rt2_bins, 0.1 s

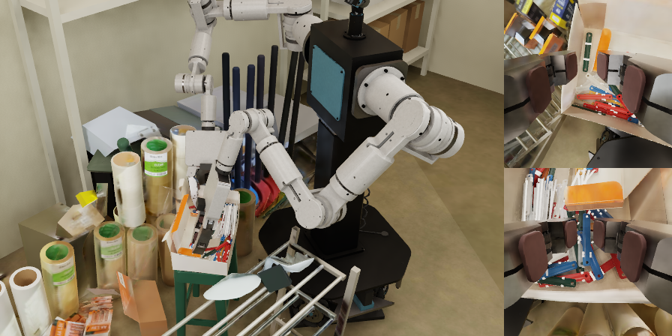R 468 -97 470, 21 49 -85, 90 -44 -4, 33. L 562 129 517, 33 2 -94, -24 -96 -11, 40. Camera 862 1478 1755, -28 -78 -56, -94 34 0

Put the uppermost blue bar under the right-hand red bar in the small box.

0 127 129 127 128 126 128 171 128 128 128 128 128 128 164
